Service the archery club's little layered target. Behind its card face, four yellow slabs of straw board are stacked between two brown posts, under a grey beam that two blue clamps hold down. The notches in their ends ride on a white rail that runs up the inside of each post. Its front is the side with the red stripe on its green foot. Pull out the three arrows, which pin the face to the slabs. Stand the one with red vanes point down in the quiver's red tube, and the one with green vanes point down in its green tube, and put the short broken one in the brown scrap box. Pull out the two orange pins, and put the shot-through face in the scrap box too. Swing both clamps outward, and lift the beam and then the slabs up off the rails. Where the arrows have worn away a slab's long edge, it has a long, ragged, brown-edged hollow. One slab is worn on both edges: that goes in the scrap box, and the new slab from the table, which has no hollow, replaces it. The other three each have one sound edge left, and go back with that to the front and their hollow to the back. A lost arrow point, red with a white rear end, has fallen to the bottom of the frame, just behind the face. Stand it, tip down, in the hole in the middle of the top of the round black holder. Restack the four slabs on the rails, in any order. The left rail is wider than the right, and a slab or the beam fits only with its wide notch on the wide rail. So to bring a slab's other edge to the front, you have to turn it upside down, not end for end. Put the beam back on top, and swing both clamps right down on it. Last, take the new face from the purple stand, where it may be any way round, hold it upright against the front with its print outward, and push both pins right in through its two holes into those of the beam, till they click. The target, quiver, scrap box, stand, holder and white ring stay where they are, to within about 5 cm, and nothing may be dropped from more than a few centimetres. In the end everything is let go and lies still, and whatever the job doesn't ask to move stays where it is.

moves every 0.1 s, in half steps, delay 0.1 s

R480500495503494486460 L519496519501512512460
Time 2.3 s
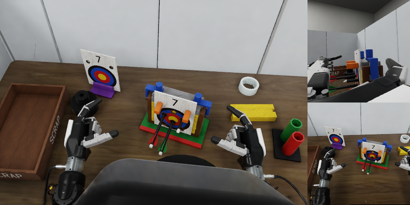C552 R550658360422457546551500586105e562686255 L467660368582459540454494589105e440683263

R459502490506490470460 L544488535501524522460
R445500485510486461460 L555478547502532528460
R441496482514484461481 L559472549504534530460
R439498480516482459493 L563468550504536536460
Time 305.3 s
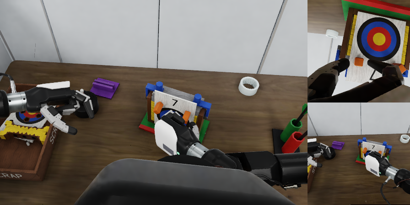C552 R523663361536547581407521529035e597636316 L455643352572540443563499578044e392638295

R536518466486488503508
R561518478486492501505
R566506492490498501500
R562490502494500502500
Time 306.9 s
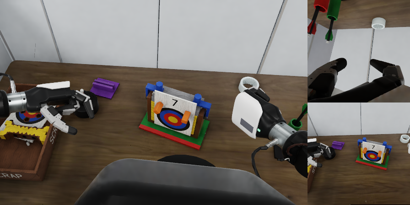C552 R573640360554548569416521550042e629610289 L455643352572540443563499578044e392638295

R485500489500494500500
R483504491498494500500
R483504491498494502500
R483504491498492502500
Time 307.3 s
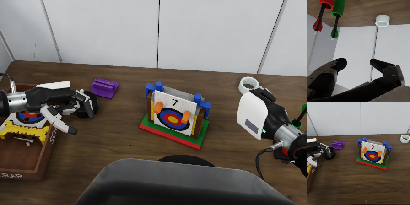C552 R574639359555547569417521551042e630608287 L455643352572540443563499578045e392638295

R488504493
R492502496
R496502498
hold
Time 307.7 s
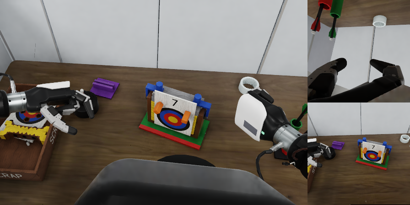C552 R573639358552548571415520549042e630608287 L455643352572540443563499578045e392638295

hold
hold
hold
hold
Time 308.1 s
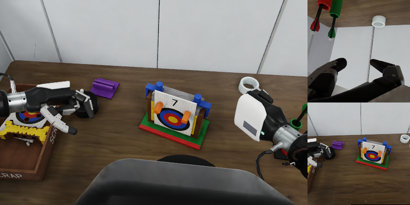C552 R572639358552548571415520549042e630608287 L455643352572540443563499578045e392638295

hold
hold
hold
hold
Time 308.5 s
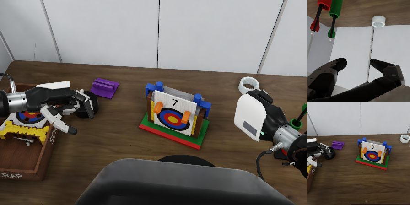C552 R572639358552548571415520549042e630608287 L455643352572540443563499578045e392638295

hold
hold
hold
hold
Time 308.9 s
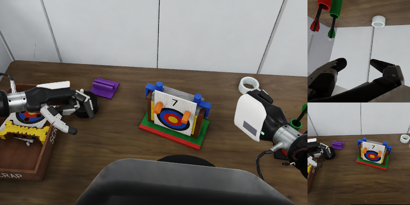C552 R572639358552548571415520549043e630608287 L455643352572540443563499578045e392638295

hold
hold
hold
hold
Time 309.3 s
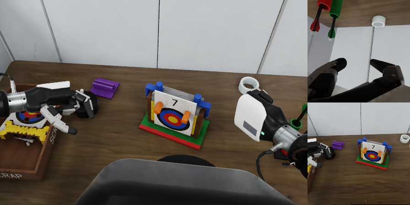C552 R572639358552548571415520549043e630608287 L455643352572540443563499578045e392638295

done
